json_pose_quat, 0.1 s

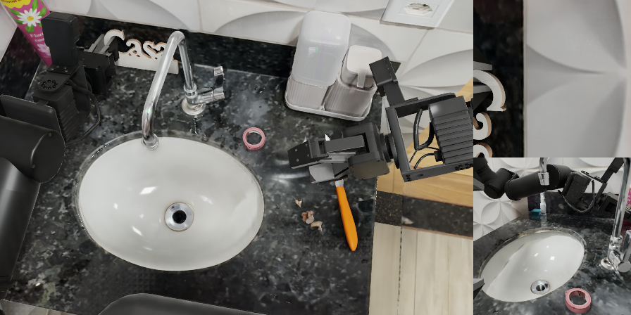R 377 -50 151, -24 86 -44, 14 -42 -90, 88. L 597 338 58, 91 0 -42, 0 -100 0, 16. Camera 145 3 753, 36 7 -93, 18 -98 0
{"right": {"position": [0.377, -0.050, 0.151], "rotation": [0.523, -0.841, -0.122, 0.066], "gripper": 0.088}, "left": {"position": [0.597, 0.338, 0.058], "rotation": [0.001, -0.842, -0.002, -0.540], "gripper": 0.016}}

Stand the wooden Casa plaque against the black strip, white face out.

{"left": {"rotation": [0.001, -0.843, -0.001, -0.538], "gripper": 0.002}}
